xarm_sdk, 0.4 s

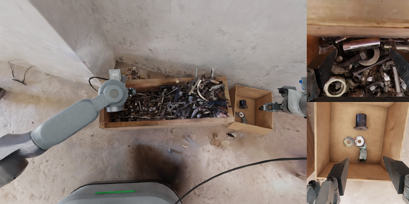R 351 -695 221, 15 -11 -98, -11 -99 9, 51. L 493 -22 146, 36 4 -93, 5 -100 -3, 74. Camera 227 -158 868, 27 -1 -96, -5 -100 0
right.set_servo_cartesian([351.1, -695.2, 220.6, 174.8, -9.1, -5.6])
right.set_gripper_position(429)
left.set_servo_cartesian([492.5, -21.6, 146.3, -178.3, -21.0, 2.2])
left.set_gripper_position(619)

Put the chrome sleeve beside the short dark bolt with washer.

right.set_servo_cartesian([351.4, -695.1, 220.7, 174.9, -9.2, -5.6])
right.set_gripper_position(432)
left.set_servo_cartesian([494.2, -19.9, 138.7, -177.6, -21.0, 2.1])
left.set_gripper_position(613)
